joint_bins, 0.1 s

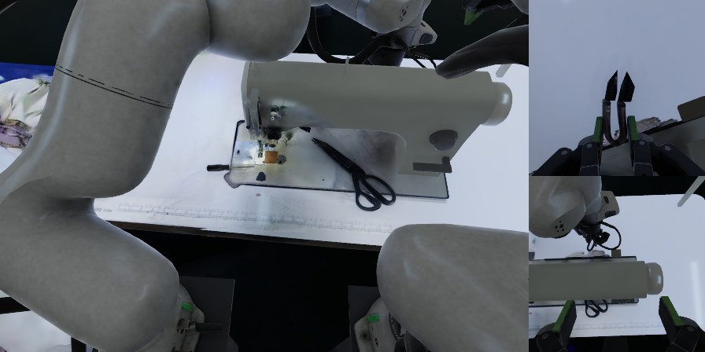R joints -4 -63 -7 -161 -3 127 -4, 351 -289 399, 48 -1 -88, -3 -100 0, 91. L joints -24 53 -20 -77 16 116 -16, 533 -202 32, -17 9 -98, -48 -88 0, 30. Camera -105 0 723, 51 6 -86, 6 -100 -3

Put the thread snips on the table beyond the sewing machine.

128 128 128 128 128 128 128 255 128 128 128 129 128 128 128 1
